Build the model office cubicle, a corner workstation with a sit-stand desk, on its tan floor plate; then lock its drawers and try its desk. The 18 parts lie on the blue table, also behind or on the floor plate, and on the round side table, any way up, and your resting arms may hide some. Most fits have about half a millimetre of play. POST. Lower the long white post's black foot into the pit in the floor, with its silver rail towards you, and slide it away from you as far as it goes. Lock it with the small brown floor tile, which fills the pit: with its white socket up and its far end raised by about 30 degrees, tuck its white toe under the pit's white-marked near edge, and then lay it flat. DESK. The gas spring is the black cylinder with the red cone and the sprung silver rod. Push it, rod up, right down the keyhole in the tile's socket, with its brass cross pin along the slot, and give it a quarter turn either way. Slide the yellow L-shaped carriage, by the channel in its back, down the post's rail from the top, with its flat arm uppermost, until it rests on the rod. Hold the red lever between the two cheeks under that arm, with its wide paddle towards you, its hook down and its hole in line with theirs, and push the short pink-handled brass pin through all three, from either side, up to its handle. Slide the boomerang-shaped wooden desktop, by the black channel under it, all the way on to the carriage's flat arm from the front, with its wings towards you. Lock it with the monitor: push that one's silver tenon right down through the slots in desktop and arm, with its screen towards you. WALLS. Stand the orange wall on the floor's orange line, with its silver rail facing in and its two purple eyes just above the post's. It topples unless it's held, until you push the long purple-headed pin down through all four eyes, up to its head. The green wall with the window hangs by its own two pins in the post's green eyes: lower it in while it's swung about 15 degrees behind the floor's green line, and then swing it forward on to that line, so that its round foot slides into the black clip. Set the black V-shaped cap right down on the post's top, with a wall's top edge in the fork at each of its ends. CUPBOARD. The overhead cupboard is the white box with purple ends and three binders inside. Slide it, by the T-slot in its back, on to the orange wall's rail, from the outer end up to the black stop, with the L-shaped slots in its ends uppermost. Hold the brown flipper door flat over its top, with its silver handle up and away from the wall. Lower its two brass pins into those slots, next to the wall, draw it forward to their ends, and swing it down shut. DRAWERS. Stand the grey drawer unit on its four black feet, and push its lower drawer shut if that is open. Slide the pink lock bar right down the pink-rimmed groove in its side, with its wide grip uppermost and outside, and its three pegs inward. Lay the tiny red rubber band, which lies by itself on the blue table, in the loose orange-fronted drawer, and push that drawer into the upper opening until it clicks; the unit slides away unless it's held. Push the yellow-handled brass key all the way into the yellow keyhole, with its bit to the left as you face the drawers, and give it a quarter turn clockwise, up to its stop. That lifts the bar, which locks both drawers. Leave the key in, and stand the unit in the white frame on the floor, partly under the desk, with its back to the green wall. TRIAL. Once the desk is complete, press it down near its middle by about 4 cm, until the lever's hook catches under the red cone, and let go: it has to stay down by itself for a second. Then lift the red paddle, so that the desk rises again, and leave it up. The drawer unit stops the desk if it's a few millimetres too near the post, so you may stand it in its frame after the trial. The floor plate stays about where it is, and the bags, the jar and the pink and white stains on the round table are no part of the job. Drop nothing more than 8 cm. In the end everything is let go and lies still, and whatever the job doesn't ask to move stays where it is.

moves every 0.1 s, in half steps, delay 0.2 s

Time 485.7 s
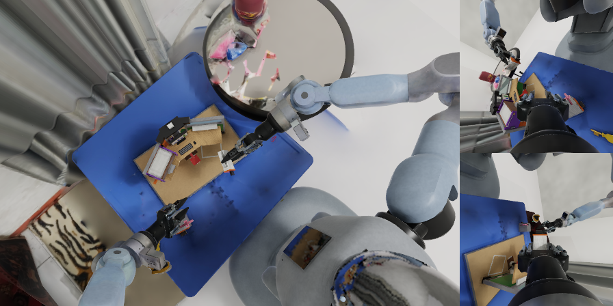C581 R497770286423531444470405490045e637708324 L469787256549566557510561421036e440654181

R495458518492496535490 L532486492491474476500e495512441
R497462517492498535490 L529480500495472476500
R497462517492498535490 L529480502495474476500
R498484510495498518490e479508507 L528484498493474475500
